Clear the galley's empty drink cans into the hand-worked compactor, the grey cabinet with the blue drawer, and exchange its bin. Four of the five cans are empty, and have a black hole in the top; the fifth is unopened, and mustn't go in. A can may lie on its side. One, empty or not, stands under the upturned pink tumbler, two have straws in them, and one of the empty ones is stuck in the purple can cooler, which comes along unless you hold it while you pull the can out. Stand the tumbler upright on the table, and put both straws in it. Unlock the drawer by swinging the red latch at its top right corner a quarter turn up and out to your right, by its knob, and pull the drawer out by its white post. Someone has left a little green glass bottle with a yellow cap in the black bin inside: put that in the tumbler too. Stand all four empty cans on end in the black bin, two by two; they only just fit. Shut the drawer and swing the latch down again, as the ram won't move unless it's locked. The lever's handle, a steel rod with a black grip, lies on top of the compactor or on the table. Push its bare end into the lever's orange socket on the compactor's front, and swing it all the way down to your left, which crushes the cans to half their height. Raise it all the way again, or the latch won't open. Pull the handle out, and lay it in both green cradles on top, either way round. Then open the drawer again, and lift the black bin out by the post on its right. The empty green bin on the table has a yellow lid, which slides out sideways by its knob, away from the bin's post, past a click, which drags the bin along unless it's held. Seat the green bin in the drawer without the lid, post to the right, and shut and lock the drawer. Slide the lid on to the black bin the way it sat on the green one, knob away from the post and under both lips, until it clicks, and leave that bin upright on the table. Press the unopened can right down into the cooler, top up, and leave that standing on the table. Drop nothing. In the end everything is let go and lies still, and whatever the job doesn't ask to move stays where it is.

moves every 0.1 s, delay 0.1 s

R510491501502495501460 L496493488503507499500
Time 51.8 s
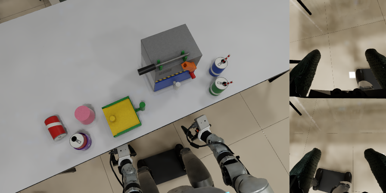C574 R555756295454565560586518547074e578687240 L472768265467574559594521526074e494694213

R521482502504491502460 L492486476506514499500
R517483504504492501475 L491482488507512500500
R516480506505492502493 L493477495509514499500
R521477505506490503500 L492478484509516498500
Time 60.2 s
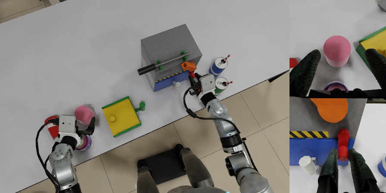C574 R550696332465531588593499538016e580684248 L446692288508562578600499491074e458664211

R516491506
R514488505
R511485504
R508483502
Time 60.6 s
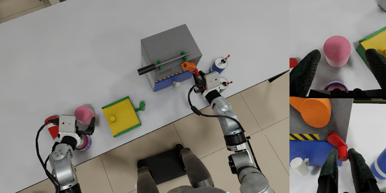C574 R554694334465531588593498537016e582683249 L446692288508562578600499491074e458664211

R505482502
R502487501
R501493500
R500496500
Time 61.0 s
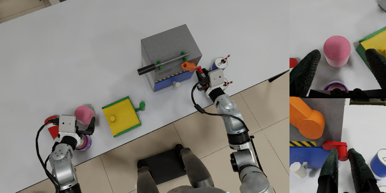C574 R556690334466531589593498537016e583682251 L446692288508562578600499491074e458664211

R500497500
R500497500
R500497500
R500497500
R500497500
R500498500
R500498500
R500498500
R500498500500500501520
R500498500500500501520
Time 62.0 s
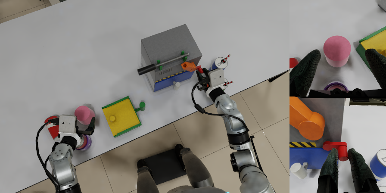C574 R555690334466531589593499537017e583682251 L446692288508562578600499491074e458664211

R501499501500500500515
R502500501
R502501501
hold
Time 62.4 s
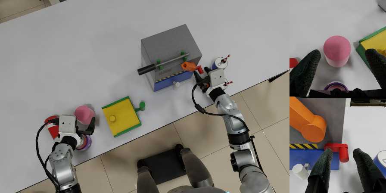C574 R555689334465530589593499537034e584682251 L446692288508562578600499491074e458664211

hold
R505496486500499500500
R509492472
R507491474501498500500
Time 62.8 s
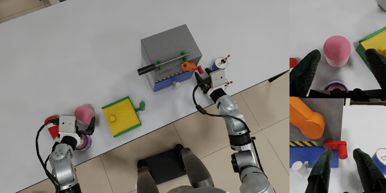C574 R557689332465531588593499537034e585682249 L446692288508562578600499491074e458664211

R495497483500491499500
R486506488498484498500
R481514488497480497500
R479518489496479497500
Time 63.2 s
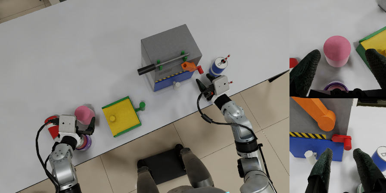C574 R555688326455532583587497548034e589682246 L446692288508562578600499491074e458664211

R479519490496479497500
R480519491496479497500
R480517491496479497500
R481518492496479497500
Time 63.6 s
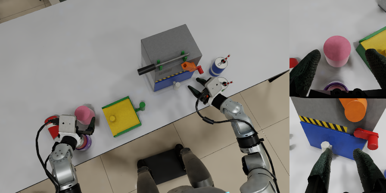C574 R547693322436537567571498570034e592679249 L446692288508562578600499491074e458664211

R480519495497482497500
R481519498498485498500
R483516499498489498500
R487514502498494499500
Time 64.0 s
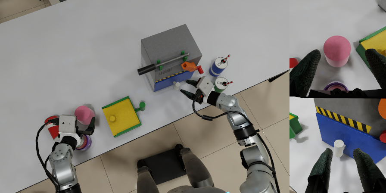C574 R540698321424541550555499584034e590677254 L446692288508562578600499491074e458664211

R490511503499497499500
R492508504
R493506504
R493505504
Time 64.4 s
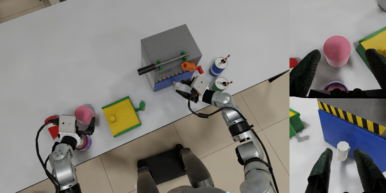C574 R536702322422542547551499586034e587676257 L446692288508562578600499491074e458664211

R494505504
R493505504
R494504503
R497503501
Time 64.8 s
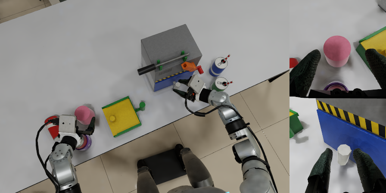C574 R533703324422542546551500586034e584676258 L446692288508562578600499491074e458664211

R499501500
hold
hold
R499500500500500500465
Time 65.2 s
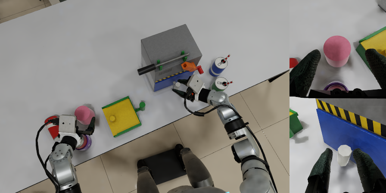C574 R533703324422542546551500586034e584676259 L446692288508562578600499491074e458664211

R499500500500500500465
R499500500500500500480
R499500500500500500480
R499500500500500500480
R504500486
R510500472
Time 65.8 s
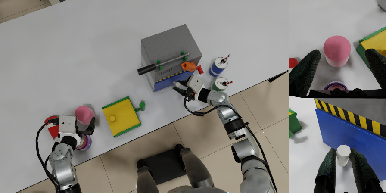C574 R533703324422542547551499586020e584676258 L446692288508562578600499491074e458664211

R510499468
R511500467
R512500465
R511499468
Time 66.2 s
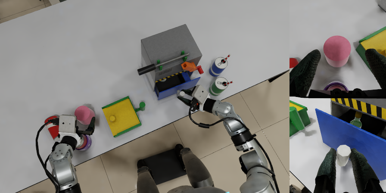C574 R538703313422542547551498586021e591679249 L446692288508562578600499491074e458664211

R511500467
R511500467
R510499468
R506500479
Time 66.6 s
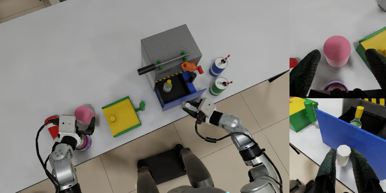C574 R542703302423542548552498586021e597680238 L446692288508562578600499491074e458664211

R505500482
R505500483
R505500482
R504500484
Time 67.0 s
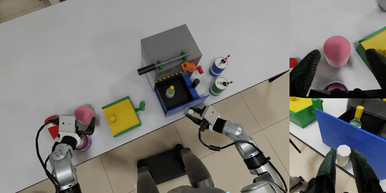C574 R544703296423542548552498585021e600680232 L446692288508562578600499491074e458664211

R503500486
R502500488
R502500488
R503500488
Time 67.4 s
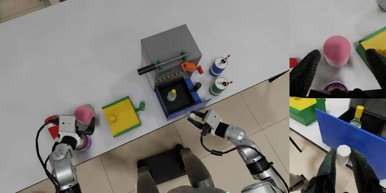C574 R546703292423542548552498585021e601679229 L446692288508562578600499491074e458664211

R503500488
R501500491
R500500493
R500500495
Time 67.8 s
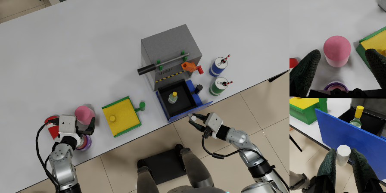C574 R547703290423542548552498585021e602678226 L446692288508562578600499491074e458664211

R500500495
R500500495
R500500495
R499500496
R499500497
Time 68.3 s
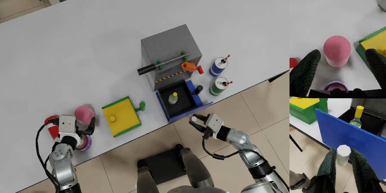C574 R547703290423542548552498585021e602678226 L446692288508562578600499491074e458664211

R499500498
R499500498
R499500498499499501518
R499500498499499500518
R500501499499499500514
R503503502
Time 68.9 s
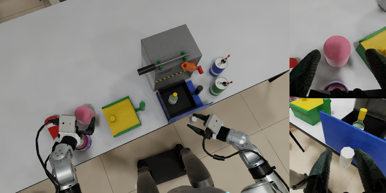C574 R546703288421541546550499587036e602678226 L446692288508562578600499491074e458664211

R503503501
R502502501
R502501501
R511491495 L495502494
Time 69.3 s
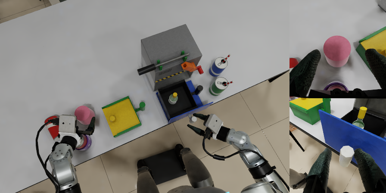C574 R546703289422542546550499586037e603678225 L446692288508562578600499491074e458664210

R521482489 L491504489
R522476488 L489505487
R522474502502502501500 L493502493
R524475515501504500500 L496500497
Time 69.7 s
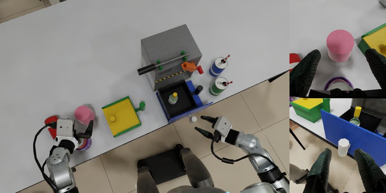C574 R553698286423543546551500586037e606674222 L444694285509562578600499490074e457664208

R521482517500504500500 L498499499
R521483520500505500500 L498500498
R524483524499506499500 L498500498
R527481527499506499500 L498500498
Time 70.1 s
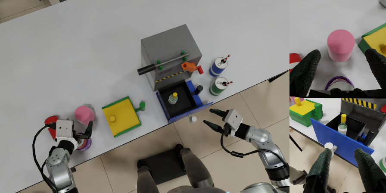C574 R560692292425543550555499584037e609671225 L443694285509562578600499490074e457664208

R528481528499507499500 L498501499
R529481528499507500500
R527482527499507499500
R520488519499505500500
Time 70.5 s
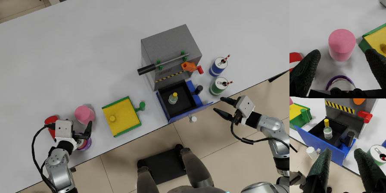C574 R568685301429545554560499580037e611668232 L443694285508562578600498491074e457664208

R517489515500505500500
R516490515500504500500
R516488515501504499500
R514490513500504500500
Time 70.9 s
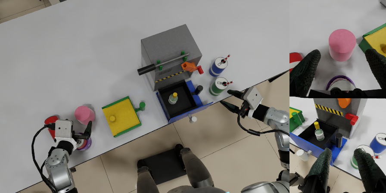C574 R573682306431546556563500578037e612665236 L443694285508562578600499491074e457664208

R512491510500503500500
R510492509
R509492509501502500500
R509492509502503500500
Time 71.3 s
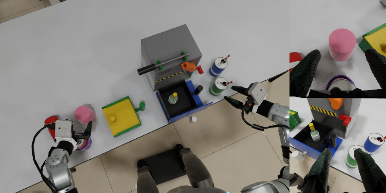C574 R576680309432547557565501576037e612664238 L443694285508562578600499491074e457664208

R508492508501503499500
R508492508
R507493506
R505495504
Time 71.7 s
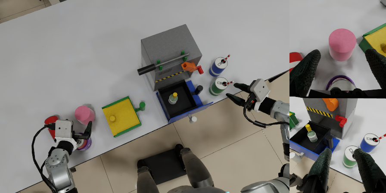C574 R578679311434547558566500575037e612663240 L443694285508562578600499491074e457664208

R504496502
R503496503
R503495503
R503495503
R503496502
R502497501
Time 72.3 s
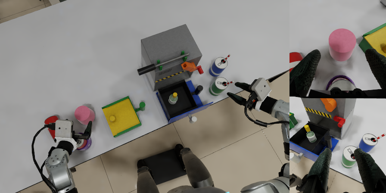C574 R579679312434547559567500575037e612662240 L443694285508562578600499491074e457664208

hold
hold
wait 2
L501506508
L502512515
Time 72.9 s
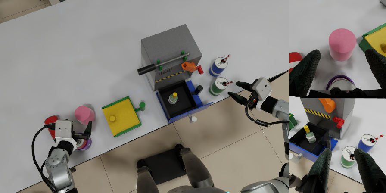C574 R579678312434547559567500574037e612662240 L443694285508562578600499491074e458665208

L502515518
L500511510
L500509508
L501508508
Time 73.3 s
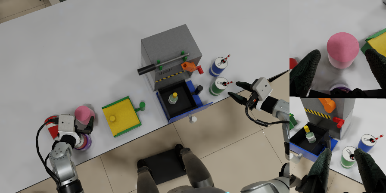C574 R579678312434547559567500574037e612662240 L443698290508562578600498491074e459666213

L502508510
L502507508
L502506508
L502506508
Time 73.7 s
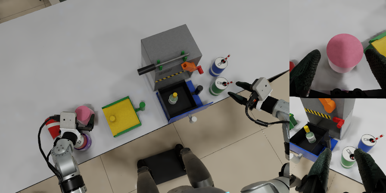C574 R579678312434547559567500574037e612662240 L443700293508562578600499491074e460667216

L502506508
L503505506
L503503504
L503500503
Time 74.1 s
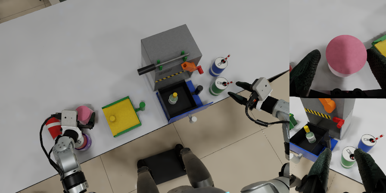C574 R579678312434547559567500574037e612662240 L443702294508563578600498492074e461668219

L503499503
L503499503
L503499502
L502499501
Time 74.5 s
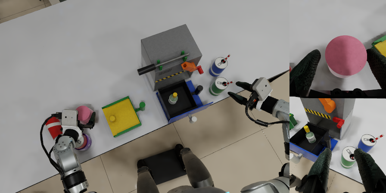C574 R579678312434547559567500574037e612662240 L443702295508562578600499491074e461668219

L502499501
L502499501
hold
hold
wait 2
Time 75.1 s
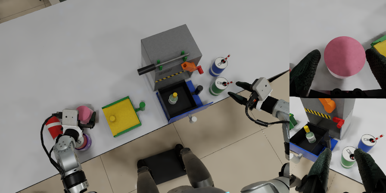C574 R579678312434547559567500574037e612662240 L444702295508562578600499491074e461668219

L500500500500500500460
L500500500500500500460
L500500500500500500460
L500500500500500500460
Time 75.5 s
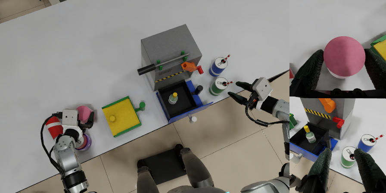C574 R579678312434547559567500574037e612662240 L444702295508562578600499491061e461668219

L500500500500500500460
hold
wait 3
R489499496496496506536 L500485500
R478498491491493511536 L500470500
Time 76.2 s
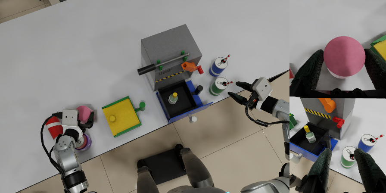C574 R579678312434546559566500575045e612662240 L444702295508563578600499491060e461667219

R480499492492494509522 L500475500
R479499490490494510505 L501473499
R474498489489492512500 L500468499
R479497491492493510500 L500474499
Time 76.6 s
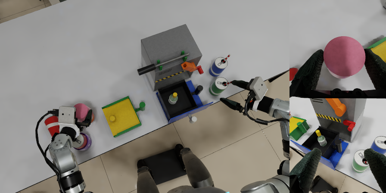C574 R572677309425544549560515579073e611662242 L444692295508563577600500490060e459664219

R479499491490493510500 L505478496505501499490
R474498489488492512500 L509475494510503500490
R468496487486490515500 L514471493517505501490
R467497485485489516500 L518473494520506501490
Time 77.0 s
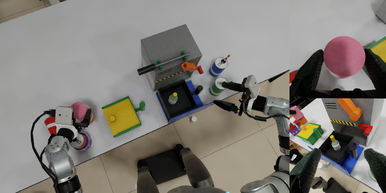C574 R564675306416538538550531581073e609663246 L446684294510558581599500488060e458662215

R467496486485489516500 L520473494523507501490
R467495486485489515500 L518468495525507502490
R467495486485489515500 L517468494525507503490
R467495486485489515500 L518469493525507502490
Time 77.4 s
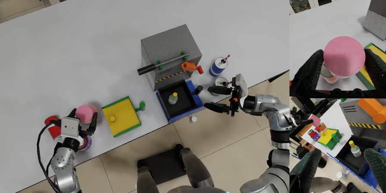C574 R553673302406527521533551579073e605665251 L453679290517538591598505480060e459668206

R467494487486488515500 L518471492525506502490
R467492487486488515500 L518472491525506502490
R468491488485488514500 L518473489524506503490
R467491487485487514500 L518475488523506504490
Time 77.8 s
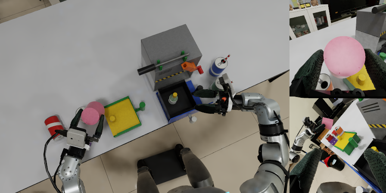C574 R542671298401513506513567573073e600668256 L461671288524512596596512474060e463675200

R467490487485487514500 L519476487523506503490
R467490487485487513500 L520478487522506503490
R467488486485487513500 L521480485522506503490
R467488486485487513500 L522481484521506503490
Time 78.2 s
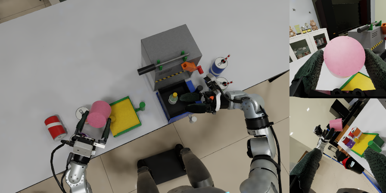C574 R531668295400497492492579560073e592670260 L468663284532486594593522472060e468681198

R467487485485486512500 L522482483521507502490
R467486485485486512500 L523483483520508502490
R466486485485486512500 L524485483520508501490
R466486484485486511500 L525487483519508500490
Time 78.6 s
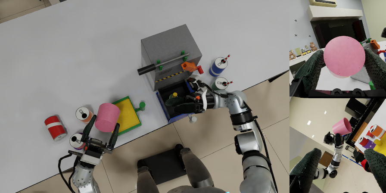C574 R520664291404480481473586543073e583671264 L476656279540463584590531471060e473686198

R468486485486487510500 L524488484517508500490
R473487486488488509500 L521490486514508500490
R477488488490489508500 L517493488512507500490
R485492491494492505500 L511497492507505500490
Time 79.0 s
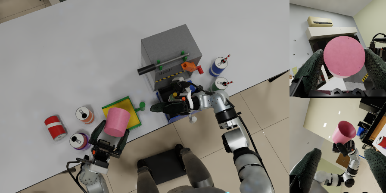C574 R510660287410465474459588524073e574670266 L484651274547447570587538470060e477689201

R486493491495493503500 L509498494505504499490
R486493491496494503500 L509498494504504499490
R485492490497493504500 L509498494505504498490
R487492491497494504500 L508499494504504498490
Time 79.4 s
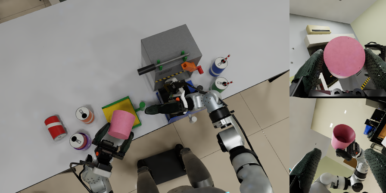C574 R507658286413459472454587515073e570669267 L487649271550442564586541470060e479690203

R487493491498494503500 L507499495504503498490
R488494491498494503500 L507499496504503499490
R488493491498494503500 L507499496504503499490
R489494492499495502500 L506501497502503499490
